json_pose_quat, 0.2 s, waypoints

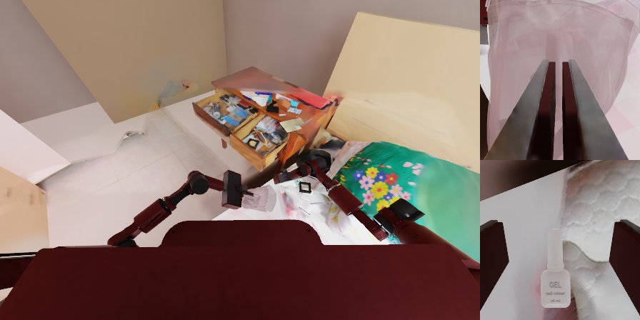R 634 -257 76, 39 12 -91, 26 -97 -1, 56. L 461 -47 219, 5 -79 -62, -100 1 -8, 3. Base. Camera 95 3 938, 63 0 -78, -1 -100 0
{"right": {"position": [0.634, -0.257, 0.076], "rotation": [0.032, -0.970, -0.128, -0.205], "gripper": 0.056}, "left": {"position": [0.461, -0.047, 0.219], "rotation": [0.284, 0.621, -0.650, 0.334], "gripper": 0.003}, "base": [0.000, 0.000, 0.000]}

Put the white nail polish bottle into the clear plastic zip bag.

{"right": {"position": [0.633, -0.257, 0.077], "rotation": [0.033, -0.970, -0.127, -0.206], "gripper": 0.054}, "left": {"rotation": [0.284, 0.621, -0.649, 0.335], "gripper": 0.000}}
